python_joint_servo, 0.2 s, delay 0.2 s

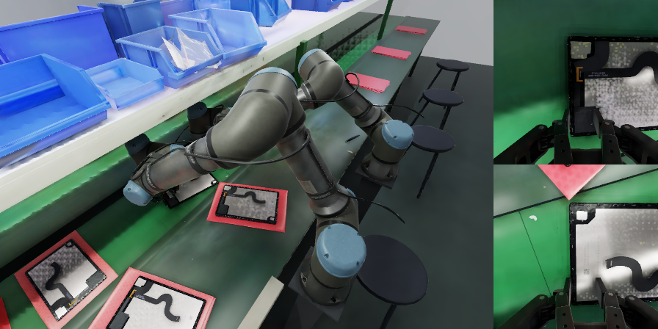R joints -45 -141 -64 -62 91 -119, 658 172 6, 1 8 -100, 28 96 8, 39. L joints -69 -124 -93 -58 87 37, 637 387 8, -5 -10 -99, -28 -95 11, 39. Camera 18 680 790, 43 -58 -69, -80 -60 0
right.servo_j([-0.788, -2.469, -1.110, -1.074, 1.592, -2.073])
right.gripper.move(0.039)
left.servo_j([-1.209, -2.169, -1.626, -1.014, 1.522, 0.645])
left.gripper.move(0.039)

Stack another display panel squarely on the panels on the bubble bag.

right.servo_j([-0.790, -2.468, -1.120, -1.058, 1.596, -2.076])
right.gripper.move(0.038)
left.servo_j([-1.202, -2.176, -1.624, -1.008, 1.519, 0.650])
left.gripper.move(0.038)
